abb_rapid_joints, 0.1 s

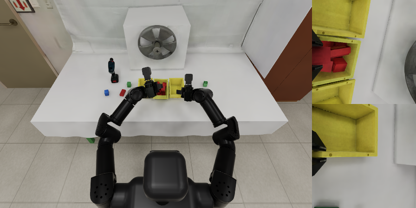R joints -80 -28 58 -64 -103 53 -53, 714 -201 69, 77 -3 -64, -4 -100 0, 10. L joints -81 14 -55 -64 116 37 63, 705 12 132, 77 -19 -61, 0 -95 30, 31. Camera -94 18 923, 62 0 -78, -1 -100 -1
T_ROB_R: MoveAbsJ [-80.5,-28.5,58.5,-64.0,-102.5,52.9,-53.3], vmax, fine, tool0;
T_ROB_R: g_MoveTo 10.2;
T_ROB_L: MoveAbsJ [-81.4,14.4,-55.2,-63.7,115.9,36.7,63.4], vmax, fine, tool0;
T_ROB_L: g_MoveTo 31.2;

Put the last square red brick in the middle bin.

T_ROB_R: g_MoveTo 0.0;
T_ROB_L: MoveAbsJ [-83.1,9.7,-56.5,-58.8,115.2,36.8,61.2], vmax, fine, tool0;
T_ROB_L: g_MoveTo 0.0;
